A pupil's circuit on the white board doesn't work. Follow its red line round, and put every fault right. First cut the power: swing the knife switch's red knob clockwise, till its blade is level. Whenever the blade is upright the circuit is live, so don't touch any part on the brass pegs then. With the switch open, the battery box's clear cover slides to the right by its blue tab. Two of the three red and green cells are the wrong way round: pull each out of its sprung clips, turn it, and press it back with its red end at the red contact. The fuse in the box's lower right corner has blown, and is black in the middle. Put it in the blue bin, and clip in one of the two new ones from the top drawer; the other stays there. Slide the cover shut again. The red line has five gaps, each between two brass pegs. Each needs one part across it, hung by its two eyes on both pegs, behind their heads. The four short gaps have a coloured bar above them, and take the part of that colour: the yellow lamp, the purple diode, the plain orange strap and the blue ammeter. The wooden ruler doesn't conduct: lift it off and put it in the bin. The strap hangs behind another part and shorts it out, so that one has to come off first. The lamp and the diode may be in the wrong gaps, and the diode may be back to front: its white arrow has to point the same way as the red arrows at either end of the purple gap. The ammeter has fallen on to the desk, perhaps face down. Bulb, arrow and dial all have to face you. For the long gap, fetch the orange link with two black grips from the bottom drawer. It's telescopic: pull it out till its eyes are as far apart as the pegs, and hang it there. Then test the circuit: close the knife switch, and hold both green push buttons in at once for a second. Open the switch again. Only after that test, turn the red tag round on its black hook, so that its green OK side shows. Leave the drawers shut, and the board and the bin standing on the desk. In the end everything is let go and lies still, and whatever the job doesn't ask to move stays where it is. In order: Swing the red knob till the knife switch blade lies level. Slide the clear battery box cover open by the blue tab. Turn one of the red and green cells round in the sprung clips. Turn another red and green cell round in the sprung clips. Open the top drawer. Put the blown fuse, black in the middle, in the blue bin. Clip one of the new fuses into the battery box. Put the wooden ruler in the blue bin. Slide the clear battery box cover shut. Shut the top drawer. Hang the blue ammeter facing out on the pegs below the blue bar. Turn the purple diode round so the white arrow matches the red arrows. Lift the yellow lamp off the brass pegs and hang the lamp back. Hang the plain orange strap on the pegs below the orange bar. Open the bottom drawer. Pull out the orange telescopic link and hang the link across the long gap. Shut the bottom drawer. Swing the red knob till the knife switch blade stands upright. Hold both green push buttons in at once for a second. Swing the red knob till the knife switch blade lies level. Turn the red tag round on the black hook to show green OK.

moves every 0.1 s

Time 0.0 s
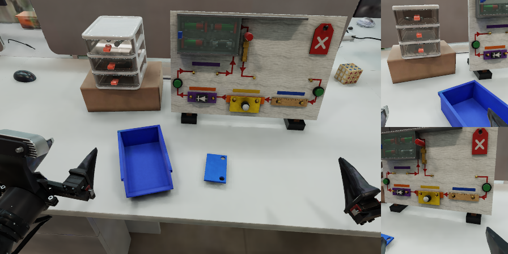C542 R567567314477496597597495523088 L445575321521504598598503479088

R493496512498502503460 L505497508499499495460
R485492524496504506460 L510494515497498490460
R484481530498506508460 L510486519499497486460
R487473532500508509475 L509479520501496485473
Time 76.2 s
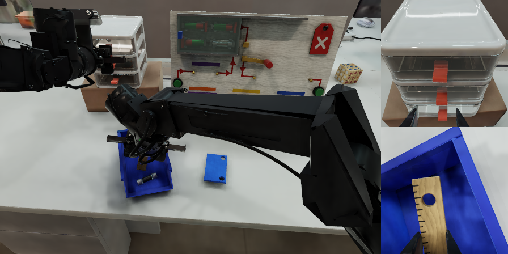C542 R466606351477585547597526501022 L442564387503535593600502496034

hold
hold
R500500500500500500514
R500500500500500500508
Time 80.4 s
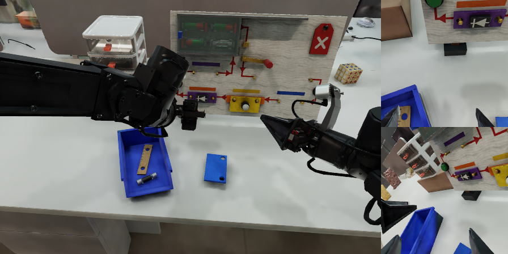C542 R536571343431510572565552555059 L486584354509567574599501487068

R524490496510496508500 L520514483493499502500
R531490496512496509500 L527518478491500502500
R517490496509496506500 L516513485493500502500
R504491495506497503500 L514513486494499502500
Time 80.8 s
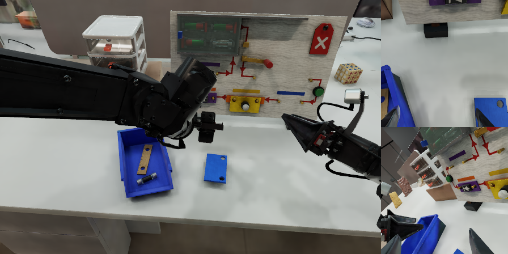C542 R545569342429497570559551562059 L495588348509573568599501486068

R499494496502498501500 L519515483493499502500
R500498498 L527518477491500502500
L515514484493500502500
L514513486494500502500
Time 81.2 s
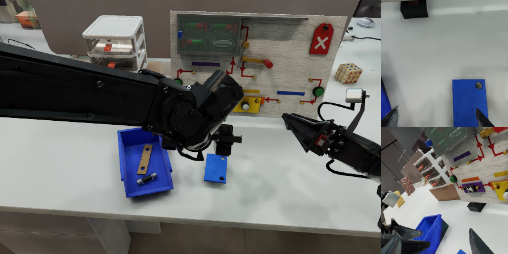C542 R545569342428496570558551563059 L503592341510577563599500484068

L517514485493500502500
L520515482493500502500
L516514483493500502500
L508509490495500501500
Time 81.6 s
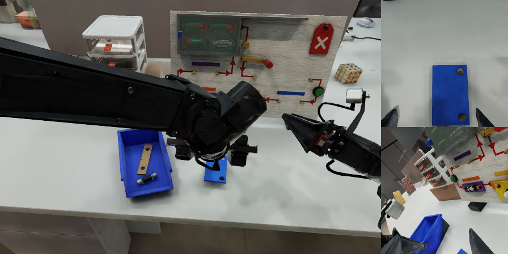C542 R545569341428496569558551563059 L510595336510581558599500483068

L503512494496500501500
L502514496497499502500
L502515496498499502500
L502512496
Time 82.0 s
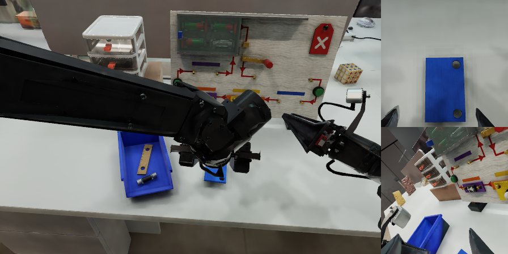C542 R545568341428496569558551563059 L512599334509583556599500484068

L501510498499500501500
L500512498
L500513498
L501512497498500502500
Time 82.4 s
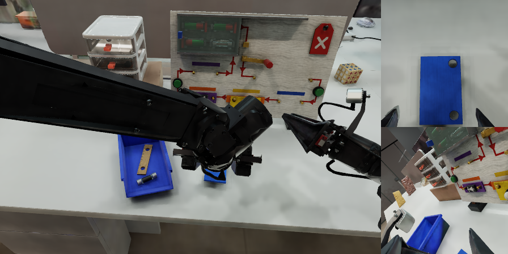C542 R545568341428496569558551563059 L513601334510583556599500483068

L500509497
L498506498
L498504498
L498504499
L498504498
L498504498
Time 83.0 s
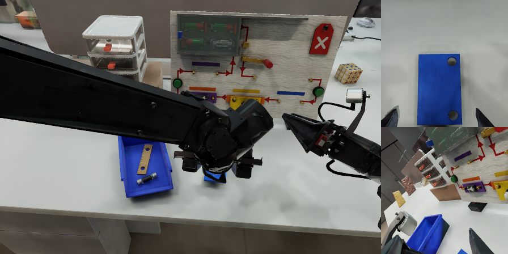C542 R545568341428496569558551563059 L513602334509583555599500484068

L498504498
L498503499
hold
hold
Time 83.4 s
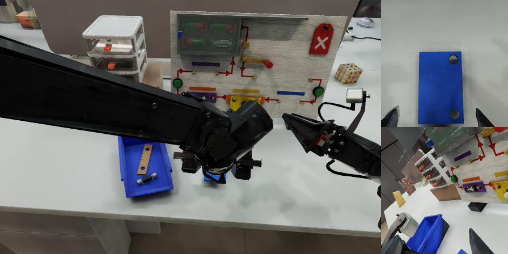C542 R545568341428496569558551563059 L513603334508583554599501484068

hold
hold
L501508504
L502515506
L503515506
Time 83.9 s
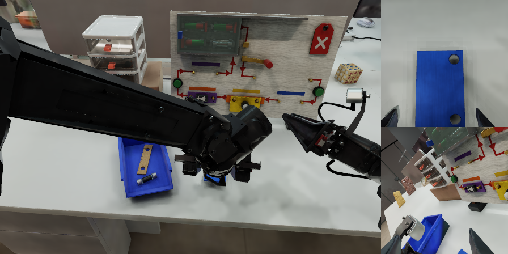C542 R545568341428496569558551563059 L513607334507584554599501484068

L502512506
L502509507
L503509506
L502506505
